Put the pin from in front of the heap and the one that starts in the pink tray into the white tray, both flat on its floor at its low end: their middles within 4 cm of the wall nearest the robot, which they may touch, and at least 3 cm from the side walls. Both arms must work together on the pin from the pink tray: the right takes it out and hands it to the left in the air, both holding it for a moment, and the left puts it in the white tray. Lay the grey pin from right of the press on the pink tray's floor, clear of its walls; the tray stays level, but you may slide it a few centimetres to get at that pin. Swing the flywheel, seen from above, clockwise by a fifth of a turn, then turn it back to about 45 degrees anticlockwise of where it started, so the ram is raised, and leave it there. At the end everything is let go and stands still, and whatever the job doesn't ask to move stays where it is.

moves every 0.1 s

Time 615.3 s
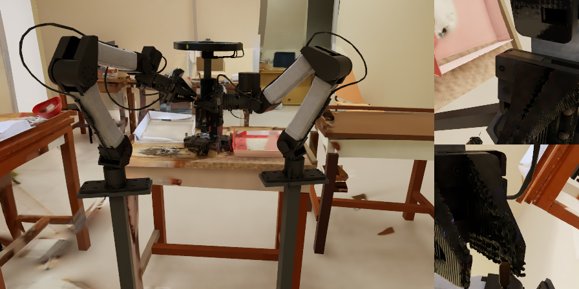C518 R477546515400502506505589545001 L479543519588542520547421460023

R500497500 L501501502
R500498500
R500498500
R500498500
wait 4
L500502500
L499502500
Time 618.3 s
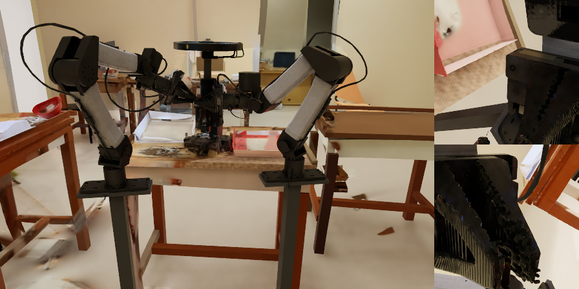C518 R477545514400502506504589546001 L479544520588543520547422460016

L499499498
R500501501 L499499498
R500502502 L499499498
R501503502 L499499498
R501503502499501500500 L499499498
R501504502 L500499497
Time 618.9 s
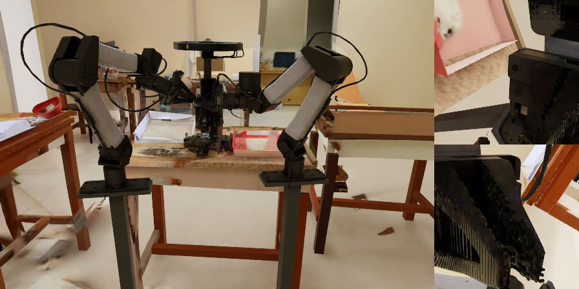C518 R477545514400501506503588547001 L478544520588543520547422459016

R501505502 L500499497
R501505502 L500499498
R501505502 L500499498
R501505502 L500500498
R501505502 L500500498
R501505502 L500500498
R501506502 L500500498
R501506502 L500500498
R501506502 L500500498
R501506502 L500500498
R501506501 L500500498
R501506501 L500500498
R501506502 L500500498
R501506502
R501506502
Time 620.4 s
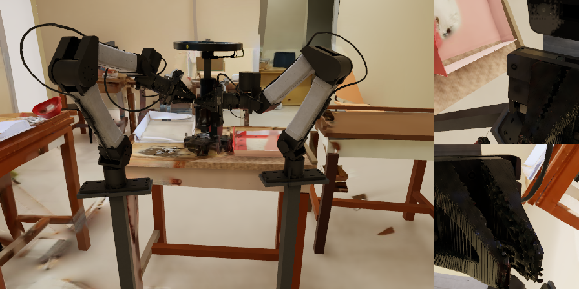C518 R477545514400501505503588547001 L478544520588543520547422459016

R501507502
R500508503498501498500
R500509503498501498500
R500510503498501498500
R500511504498502497500
R500511504498501497500
R500511504497502497500
R500511504497502497500 L501500499500500500495
R500511504497502497500 L501500500500500500495
R500510505497502497500
R500510505497502498500
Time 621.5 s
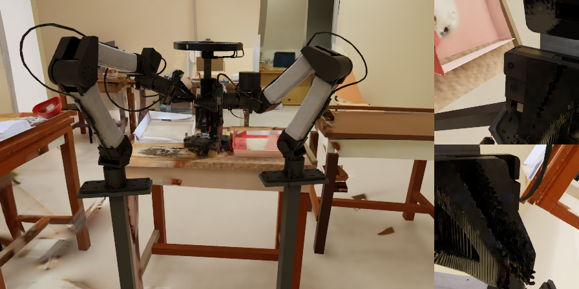C518 R477545514400501505503588547001 L478544519589542519546421459012

R500510505497502498500
R500510505497502498500
R500510504497502498500
R500510504498502498500
R500509504498502498500
R501509504498502498500
R501509504498502498500
R501509504498502498500
R500509503498502498500
R500509503498502498500
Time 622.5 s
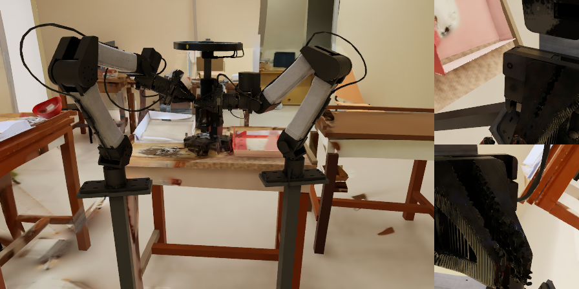C518 R477545514400501505504588547001 L478544519588543520547422459012

R501509503498501498500
R501508503498501498500
R501508502498501498500 L500501501500499500495
R500508501 L500500501500499500495
R500507501
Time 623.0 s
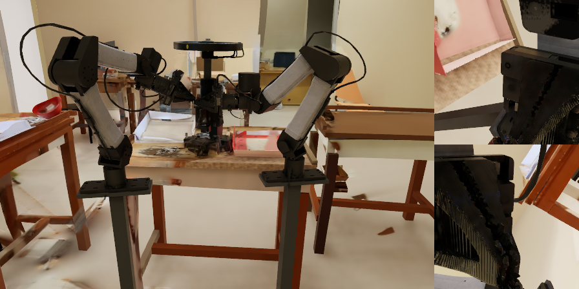C518 R477546515400502506504589546001 L478544519588543520547422459004

R501506501
R501507501
R501507501
R501506500
R501506500
R501507500
R501507500
R501507500
R501507501
R501507501
R501506500
R501506500
R501506500
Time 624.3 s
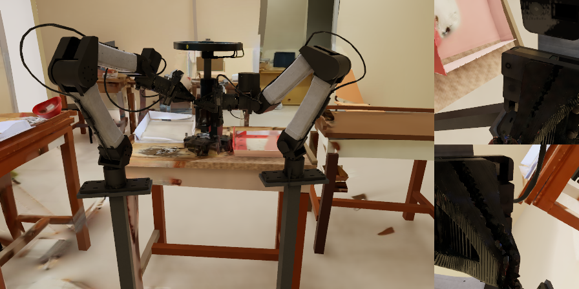C518 R477546515400502506504589546001 L478544519588543520547421460004

R501506500 L500499500500500500496
R501506500 L500500500500500500495
R501506500
R501506500
R501506500
R501505500 L500499500500500500506
R501505500
R501505500
R501505500
R500505500
R500505500
R501505500
R500505500
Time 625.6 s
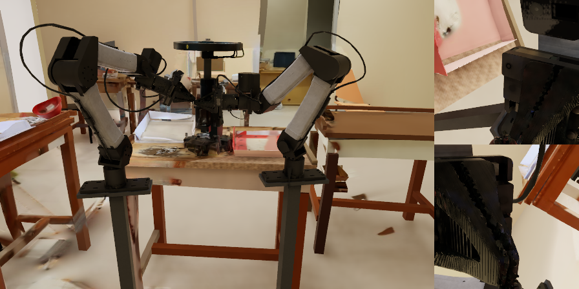C518 R477546515400502506504589546001 L478544519588543520547422460003

R500505500
R500505500
R500505500
R500505500
R500504500
R501504500
R501504499
R501504499499500499506
R501504499499500499506
R501504499499500499505
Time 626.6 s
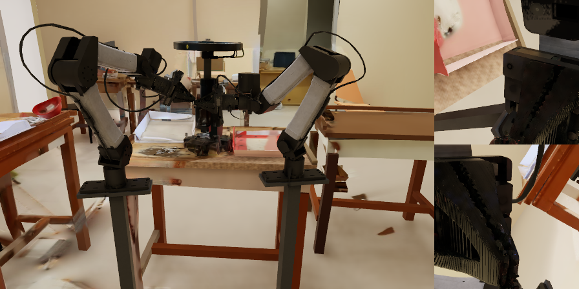C518 R477546515400502506504589546001 L478544519588543520548422460003

R500504500
R500504500
R500504500499500499508
R500504500499500499508
R500502500
L501498500
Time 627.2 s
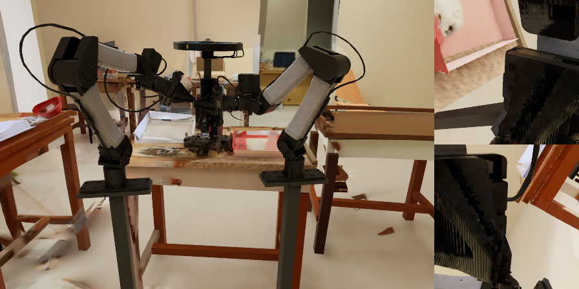C518 R477547515400503506505589545009 L478545519588544520548422461003

L501498500
L500498500
R500500500500500500511 L500498501
R500500500500500500511 L500498500
R500500500500500500505 L501498500
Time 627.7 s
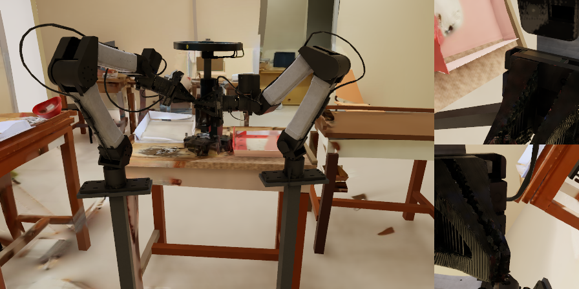C518 R477547515400503506505589545019 L478545519588544520548422461003

L501498500
L501498500
L501498500
L497497502
L494496503
R508499500 L485493506
R516498499 L478492508501502500500
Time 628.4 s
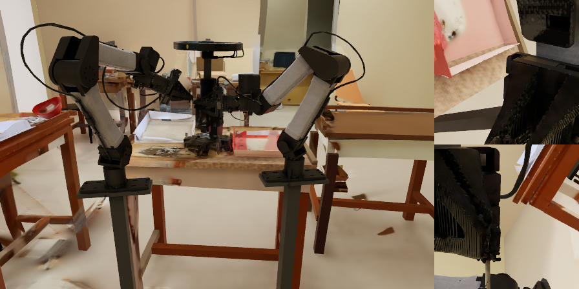C518 R478548516400503508506589545019 L475542521587543523549422461003

R522499498499501498500 L475497509502506503500
R524498494500499497500 L476505508502510506500
R519503492499500492500 L478516507502515510500
R516512492498501487500 L478523506503519514500
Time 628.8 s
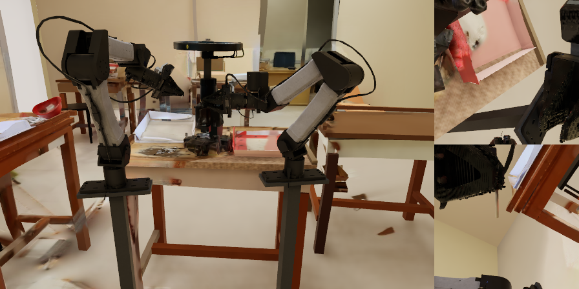C518 R485547516401505512510589545019 L467541528585549521553428455003

R511518493496504482500 L478525505505521516500
R509517497496507480500 L477527503506522517500
R508513501497509479500 L475529502506522519500
R508512501498510478500 L474530504506521520500
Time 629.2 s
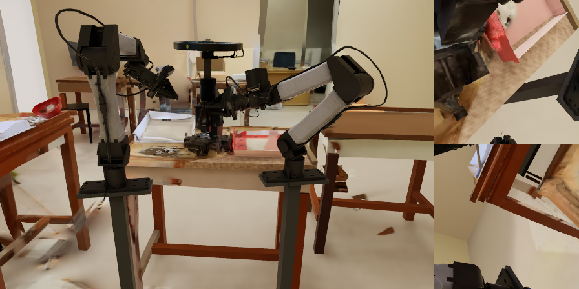C518 R488552516405524518530587539019 L461545533579561512554442439003

R509513502498511477500 L473531505505521521500
R510513502499512477500 L471531505504521521500
R512512503499512478500 L470531506504520521500
R513511504499512478500 L469532506503520521500
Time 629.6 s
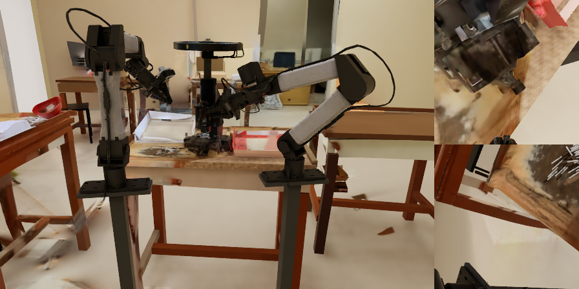C518 R490557515415545526552579532019 L454551539567574506552460424003

R513511505499513478495 L470532506503520522500
R512511504499513478495 L470531507502520522500
R513511504499513478495 L472531509502519522500
R514509505498514478500 L474531510502519522500
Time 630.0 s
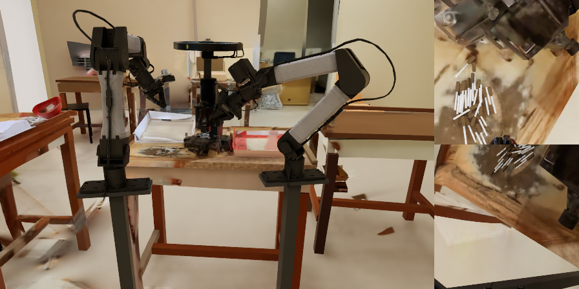C518 R492562515430564533571565525013 L446557545551586504544478413003

R514508506498515479500 L477532512501519522500
R514507505498515479500 L480531514501519522500
R515508504498515479500 L484531516501520522500
R515508504498515479500 L488531516501520522500
